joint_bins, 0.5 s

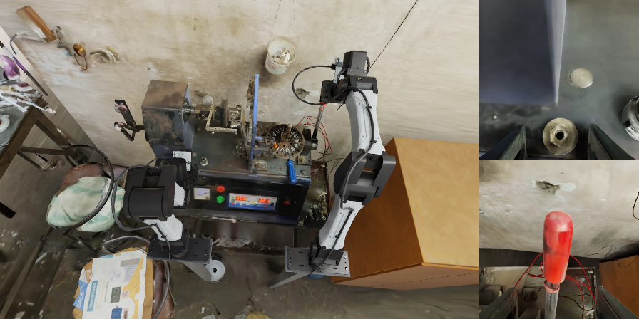R joints -2 114 116 -53 -1 -2, 521 -244 570, 62 0 -78, 0 -100 0, 54. L joints 5 92 9 46 0 0, 314 259 338, 81 7 -59, 9 -100 0, 44. Camera -150 33 1266, 48 2 -88, 8 -100 2

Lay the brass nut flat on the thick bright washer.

128 128 128 128 128 128 144 130 126 127 129 130 129 100
